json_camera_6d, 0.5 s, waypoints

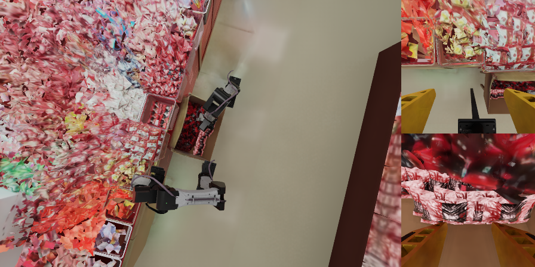R 85 -88 1344, 13 8 99, 27 -96 4, 62. L -244 225 862, -46 -9 88, 29 -96 5, 94. Camera 1182, 0 -7 -100
{"right": {"position": [0.085, -0.088, 1.344], "rotation": [-0.953, -0.266, 0.146, 0.275, -0.961, 0.042], "gripper": 0.062}, "left": {"position": [-0.244, 0.225, 0.862], "rotation": [-0.836, -0.282, -0.470, 0.291, -0.955, 0.054], "gripper": 0.094}}

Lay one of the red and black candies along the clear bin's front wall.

{"right": {"position": [0.064, -0.065, 1.332], "rotation": [-0.959, -0.282, 0.030, 0.284, -0.957, 0.068], "gripper": 0.059}, "left": {"position": [-0.244, 0.225, 0.861], "rotation": [-0.836, -0.282, -0.471, 0.291, -0.955, 0.054], "gripper": 0.094}}
